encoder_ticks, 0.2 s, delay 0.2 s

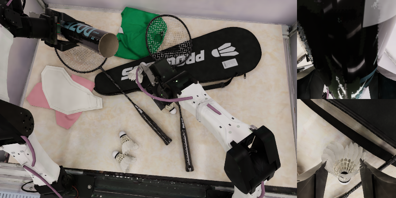R joints 39 124 98 -47 -1 -7, 350 -25 34, 19 20 -96, 71 -70 0, 49. L joints 14 126 125 -66 44 -66, 498 289 216, 44 -60 -67, 79 -10 61, 62. Camera 154 23 771, 25 2 -97, 10 -99 0
2493,3458,3160,1513,2039,1972,49,2211,3478,3470,1300,2548,1295,62

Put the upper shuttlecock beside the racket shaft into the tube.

2494,3459,3168,1507,2039,1973,47,2211,3478,3470,1300,2548,1295,21
